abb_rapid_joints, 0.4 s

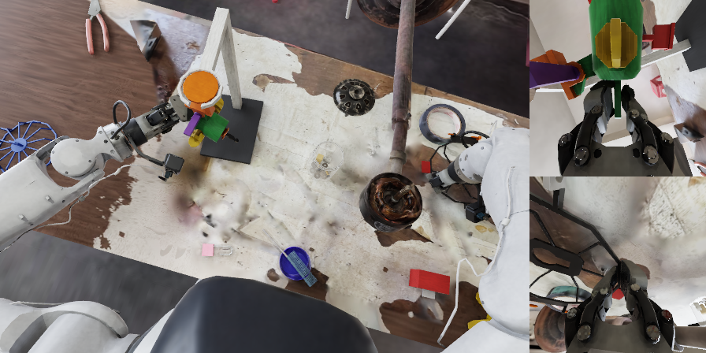R joints -141 69 95 -59 -134 36 -51, 521 -394 39, 0 -1 -100, -60 80 -1, 4. L joints 125 -1 -121 -116 115 8 12, 482 258 228, 75 -64 -16, 8 32 -94, 9. Camera 203 4 833, 27 7 -96, 26 -97 0
T_ROB_R: MoveAbsJ [-141.5,68.7,94.7,-58.7,-134.2,35.9,-51.4], vmax, fine, tool0;
T_ROB_R: g_MoveTo 3.9;
T_ROB_L: MoveAbsJ [124.9,-1.3,-120.9,-116.3,114.7,7.8,12.1], vmax, fine, tool0;
T_ROB_L: g_MoveTo 8.7;

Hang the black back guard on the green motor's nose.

T_ROB_R: MoveAbsJ [-135.6,68.8,94.8,-61.7,-132.4,36.1,-55.2], vmax, fine, tool0;
T_ROB_R: g_MoveTo 0.0;
T_ROB_L: MoveAbsJ [129.6,12.5,-119.9,-102.3,105.4,22.6,26.1], vmax, fine, tool0;
T_ROB_L: g_MoveTo 0.0;
